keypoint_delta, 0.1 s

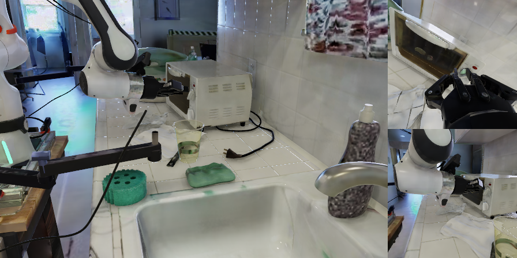R -41 278 1095, 81 19 55, 58 -43 -69, 32. Camera 429, 0 36 93, 100 0 0

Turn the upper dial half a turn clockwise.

R484509482517514473505501487
